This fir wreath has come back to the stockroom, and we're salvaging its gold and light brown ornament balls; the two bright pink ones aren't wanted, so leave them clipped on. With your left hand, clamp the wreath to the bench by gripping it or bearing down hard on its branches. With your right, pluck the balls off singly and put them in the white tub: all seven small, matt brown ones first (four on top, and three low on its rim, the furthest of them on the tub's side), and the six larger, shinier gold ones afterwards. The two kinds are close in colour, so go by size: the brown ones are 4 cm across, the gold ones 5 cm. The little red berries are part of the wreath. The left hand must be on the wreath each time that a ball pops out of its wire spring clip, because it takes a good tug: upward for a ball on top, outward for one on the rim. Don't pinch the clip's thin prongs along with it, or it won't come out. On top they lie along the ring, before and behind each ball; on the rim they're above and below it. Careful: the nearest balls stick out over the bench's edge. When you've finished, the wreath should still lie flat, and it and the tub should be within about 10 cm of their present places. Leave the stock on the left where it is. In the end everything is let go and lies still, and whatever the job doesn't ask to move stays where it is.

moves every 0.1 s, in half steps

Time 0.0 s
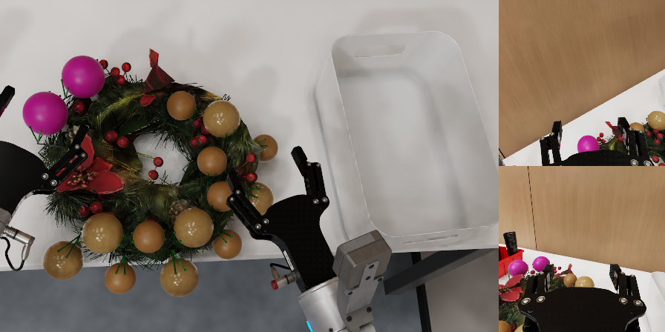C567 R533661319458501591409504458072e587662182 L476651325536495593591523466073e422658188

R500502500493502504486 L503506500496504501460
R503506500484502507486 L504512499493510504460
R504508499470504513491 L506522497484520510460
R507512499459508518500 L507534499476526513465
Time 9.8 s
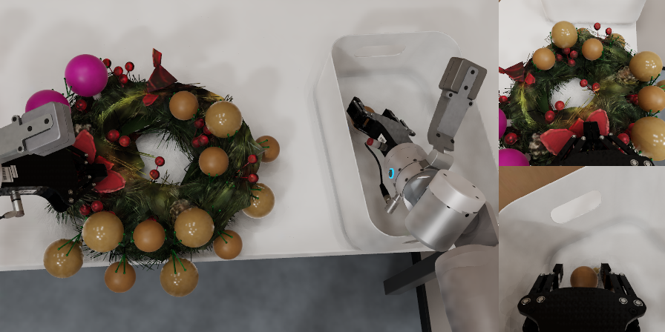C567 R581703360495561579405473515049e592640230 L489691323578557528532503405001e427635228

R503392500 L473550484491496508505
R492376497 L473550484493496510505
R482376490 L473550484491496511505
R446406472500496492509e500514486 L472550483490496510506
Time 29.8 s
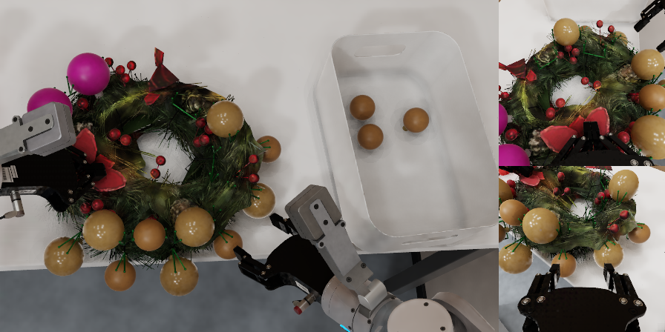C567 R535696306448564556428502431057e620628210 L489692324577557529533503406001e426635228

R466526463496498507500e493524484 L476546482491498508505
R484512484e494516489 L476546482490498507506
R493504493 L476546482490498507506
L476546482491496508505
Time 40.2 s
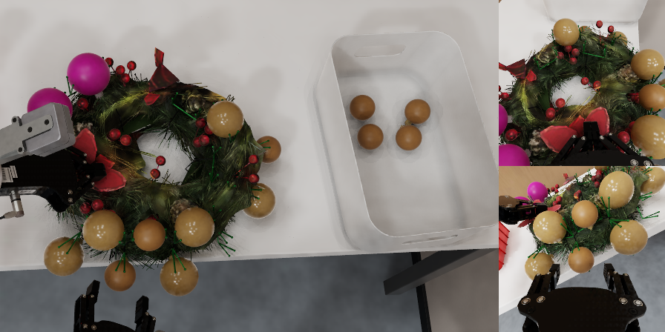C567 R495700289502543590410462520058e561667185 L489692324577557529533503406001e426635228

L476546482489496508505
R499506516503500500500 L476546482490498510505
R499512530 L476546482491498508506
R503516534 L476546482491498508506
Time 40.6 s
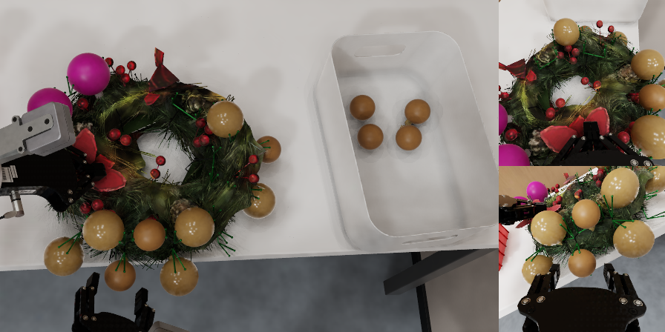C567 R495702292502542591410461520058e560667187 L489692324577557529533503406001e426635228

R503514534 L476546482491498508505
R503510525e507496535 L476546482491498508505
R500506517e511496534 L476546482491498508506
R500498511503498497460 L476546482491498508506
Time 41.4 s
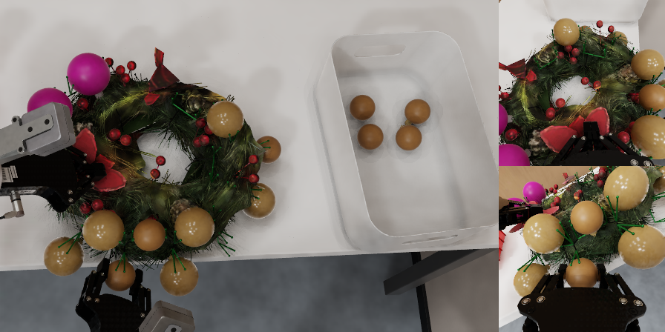C567 R495704297502541591410461520038e561666193 L489692324577557529533503406001e426635228

R500500500499498499463 L476548482491498508506
R497496483 L476546482490498507505
R494492466 L476546482490498507505
R506468452497498494490 L476546482490498510506
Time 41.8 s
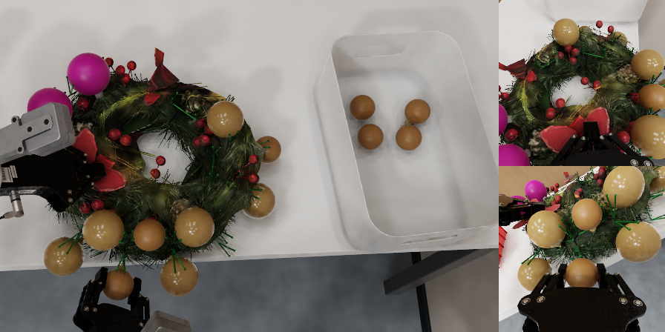C567 R495702293502542591409463519038e563666192 L489692324577557529533503406001e426635228

R521446448496494490490 L476546482490496510506
R550430493496492487490 L475546483491496508505
R572426536494490483490 L476546482491498508505
R588416562496492482490 L476546482491498508506
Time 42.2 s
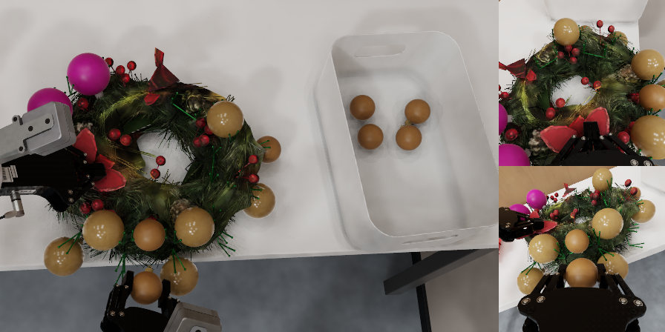C567 R505690293501547588405474515038e572666191 L489692324577557529533503406001e426635228

R589414564497492483490e534494511 L476546482491498508506
R590420568497494483490e525494509 L476546482491498508505
R595434564496496484490 L476546482491498508505
R597446572496494482490 L476546482491498508506
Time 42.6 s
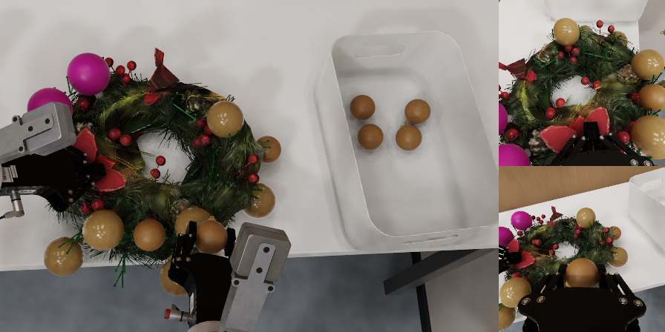C567 R523677305501551586401487509038e580663196 L489692324577557529533503406001e426635228

R600454581496492482490 L476546482491498508506
R603472587496492482490e540478540 L476546482491498508505
R606486587497494480490e538474538 L476546482491498508505
R604502585494494480490 L476546482491498508506
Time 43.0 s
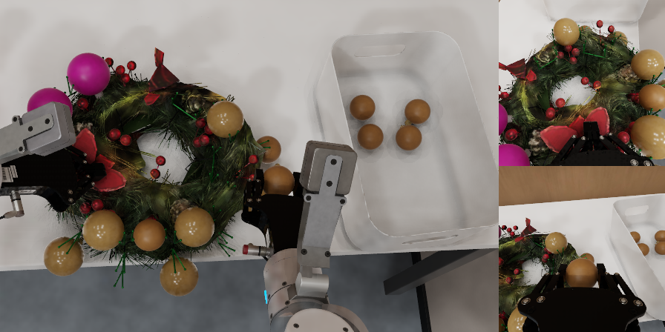C567 R541673322502555584400500502038e589658205 L489692324577557529533503406001e426635228

R604506585494494480490 L476546482491498508506
R606506587494494480490 L476546482491498508505
R604506585494494480490 L476546482491498508505
R606504587494494480490 L476546482491498508506
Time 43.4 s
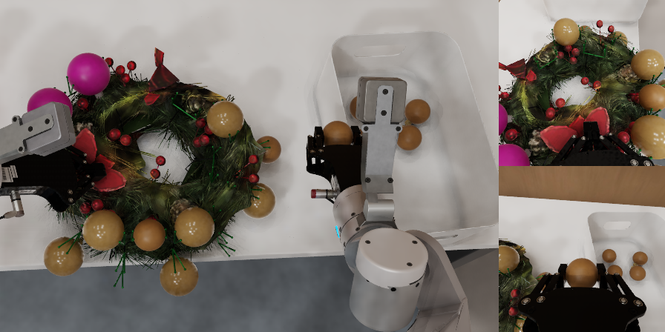C567 R561676339504558581401512496038e598649215 L489692324577557529533503406001e426635228

R603506587494494480490 L476546482491498508506
R599506582494494480490 L476546482491498508505
R593506577493494482490 L476546482491498508505
R571500557496496487490 L476546482491498508506
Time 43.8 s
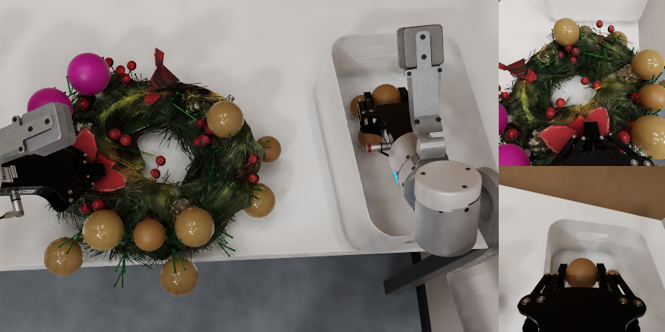C567 R577679353506561579403523489038e601639225 L489692324577557529533503406001e426635228

R548496537499500493490 L476546482491498508506
R520498517 L476546482491498508505
R507498507 L476546482491496508505
L476546482491496508506
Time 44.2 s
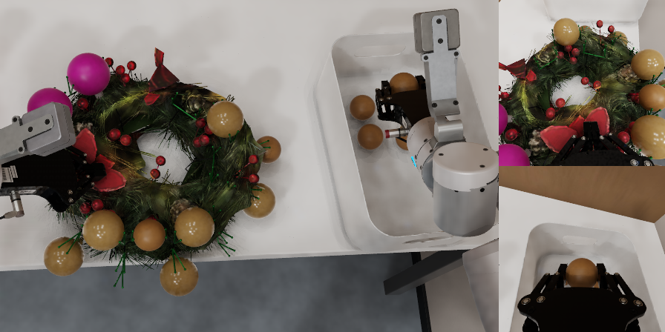C567 R583678357508562578404526489038e602635228 L489692324577557529533503406001e426635228

L476548482490498507506
L476548482490498507505
L475546483491498508505
L476546482491496508506
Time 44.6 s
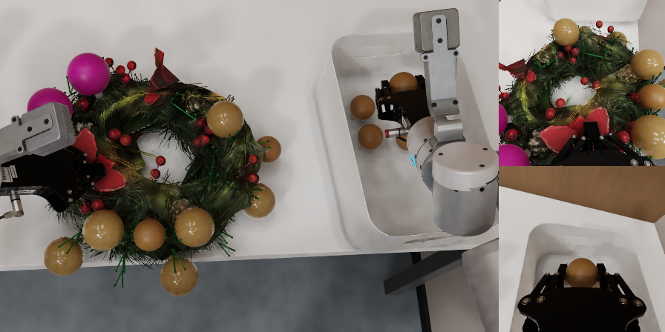C567 R583678357508562578404526489038e601635228 L489692324577557529533503406001e427635228

L476546482491496508506
L476546482491498508505
L476546482491498508505
L476546482491498508506
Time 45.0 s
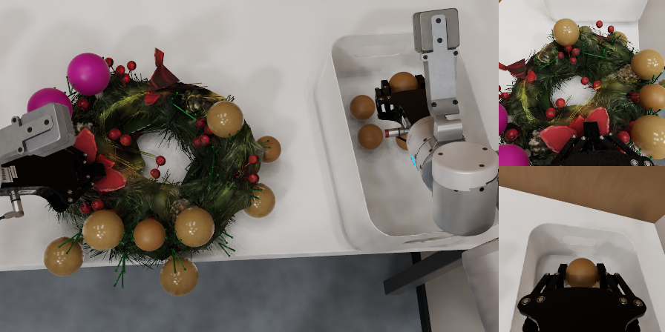C567 R583678357508562578404526489038e601635228 L489692324577557529533503406001e426635228

R510522504 L476546482489496508506
R517542509 L475546483489496508505
R531576514497500497490 L475546483491498508505
R540598520 L476546482491498508506
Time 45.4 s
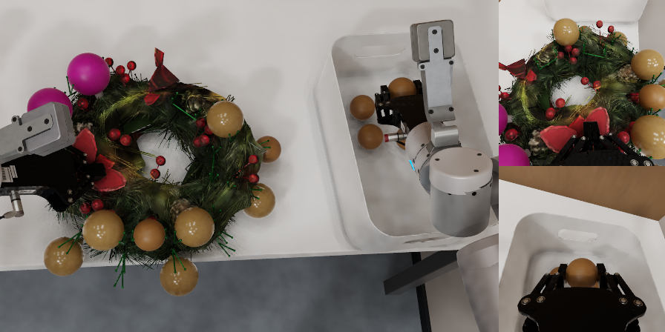C567 R587688360507561579404527488038e599636230 L489692324577557529533503406001e426635228

R542598517 L476546482491498508506
R538586516 L476546482491496508505
R527558513 L476546482491496508505
R518538507 L476548482491498508506
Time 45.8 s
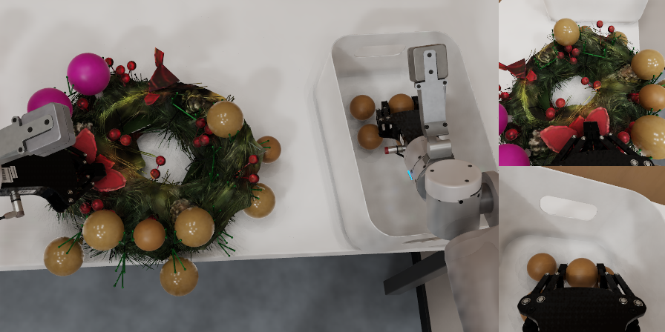C567 R593703363508562578404527488038e592636235 L489692324577557529533503406001e426635228

R508514506500502500514 L476548482490498507506
R503506500499502499513 L476546482489498508505
R503506497499500499511 L476546482490496510505
R501504496 L475546483491496508506
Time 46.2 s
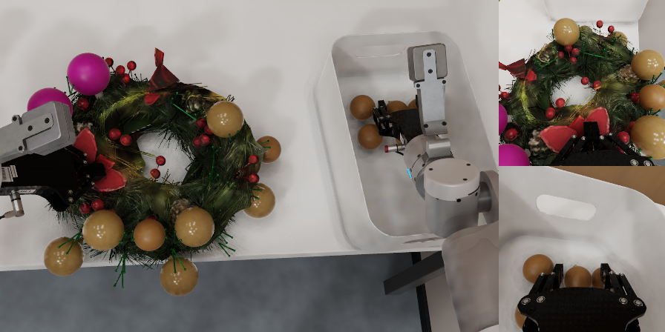C567 R593704364508561579405527489049e590635236 L489692324577557528533503406001e427635228

R501504496 L476546482491498508506
R503504497 L476546482491498508506
R506504497 L476546482491498508506
R503482497499496499500 L476546482491498508506
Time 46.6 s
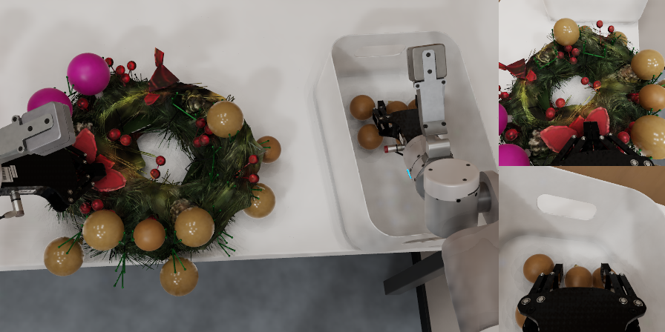C567 R593704364508562578405528488049e591635235 L489692324577557529533503406001e427635228

R499460496499490496500 L476546482491498508505
R494414497499478490500 L476546482491498508506
R489384497499470487500 L476546482491498508506
R477372489500468486500 L476546482491498508506
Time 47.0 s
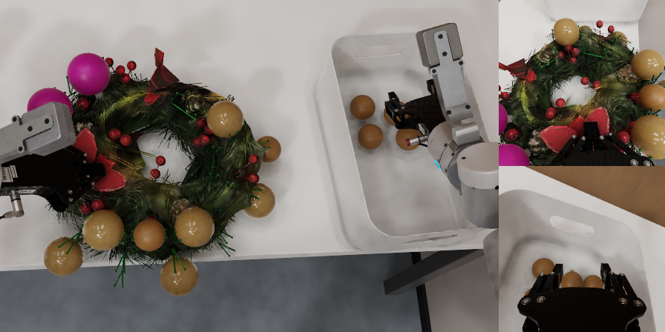C567 R592691362501564577409532475049e600631232 L489692324577557529533503406001e427635228

R459378476499468487500 L476546482491498508506
R427416455499468487509 L476546482491498508505
R408448442500468486509 L476546482491498508505
R394486428497466486506 L476546482491496508506
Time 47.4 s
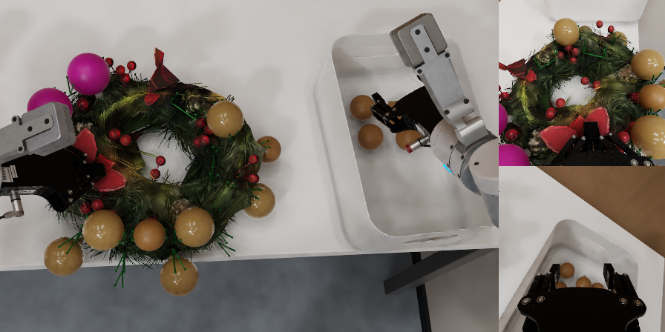C567 R577673352489566574422540452057e611625227 L489692324577557529533503406001e427635228

R394500425496466487500 L476546482491496508506
R396506423496466487500e510508482 L476548482491498508506
R394506425497468486500e506508489 L476548482490498507506
R393506423496468487500 L476546482490498507505
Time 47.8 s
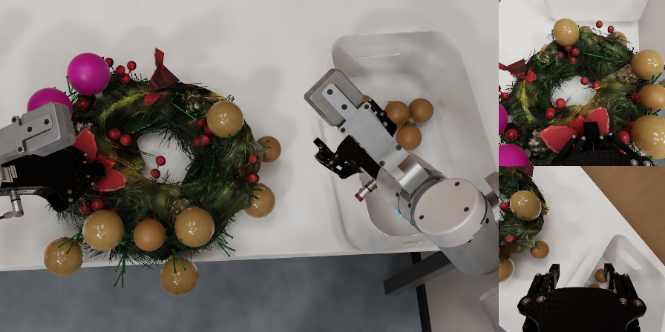C567 R559675338480569569437545437058e614625224 L489692324577557529533503406001e427635228

R393504423496466487500 L475546483491496508505
R396502426496466487500 L476546482491496508506
R396502426496468487500 L476546482491496508506
R390502426497466489500 L476546482491498508506
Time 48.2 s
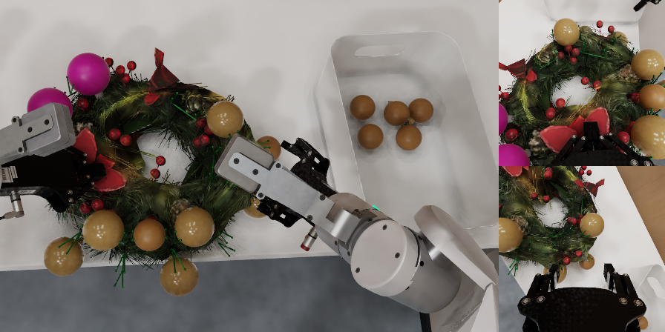C567 R536677321472575560460547421058e612624226 L489692324577557529533503406001e426635228

R388500425497466489500 L476546482489498508506
R391504425499466487500 L476546482490498507505
R388506428499466487500 L475546483491498508505
R401526440497470489500 L476546482491496508506
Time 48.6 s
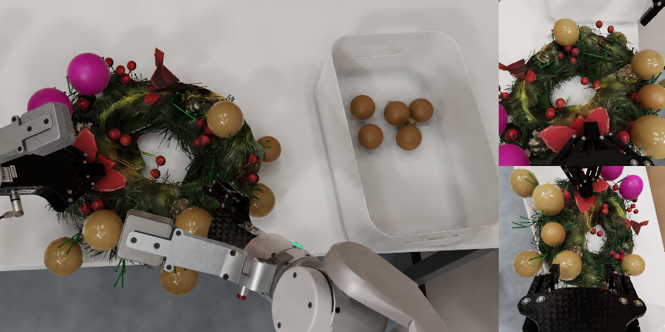C567 R515680306466579551484548414058e607623232 L489692324577557528533503406001e427635228

R414540453496472490500 L476546482491496508506
R449544477497480492500 L476548482491498508505
R475534497500486494500 L476546482491498508505
R493516504501494499500 L475546483491496508506
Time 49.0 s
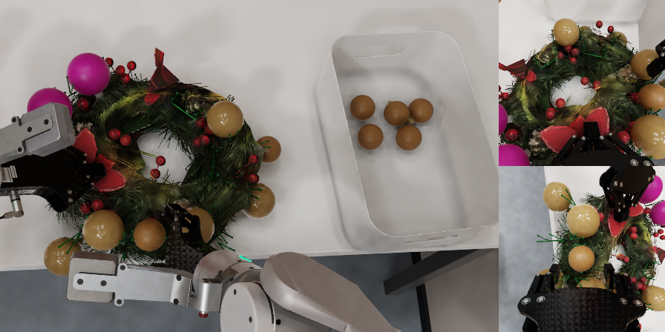C567 R506688302465582545497547412058e601624236 L489692324577557529533503406001e426635228

R496502501 L475546483490496510506
R497496500 L476546482490498510505
R497496500 L476546482491498508505
R497496500 L476546482491498508506
